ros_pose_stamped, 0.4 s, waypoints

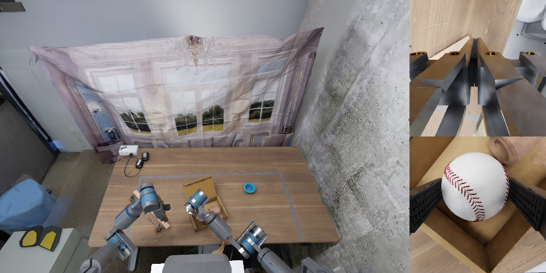R 461 -28 40, 29 -17 -94, -49 -87 1, 72. L 391 170 169, 2 -10 -99, -96 -26 0, 0. Camera -67 -7 1304, 69 -4 -72, -5 -100 1
right_pose: {position: {x: 0.4610, y: -0.0281, z: 0.0398}, orientation: {x: 0.954, y: -0.247, z: 0.163, w: 0.047}}
right_gripper: {position: 0.0717}
left_pose: {position: {x: 0.3910, y: 0.1702, z: 0.1686}, orientation: {x: 0.794, y: -0.606, z: 0.039, w: 0.032}}
left_gripper: {position: 0.0000}

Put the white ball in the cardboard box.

right_pose: {position: {x: 0.4609, y: -0.0301, z: 0.0378}, orientation: {x: 0.954, y: -0.247, z: 0.164, w: 0.045}}
right_gripper: {position: 0.0368}
left_pose: {position: {x: 0.3910, y: 0.1703, z: 0.1686}, orientation: {x: 0.794, y: -0.606, z: 0.040, w: 0.033}}
left_gripper: {position: 0.0002}
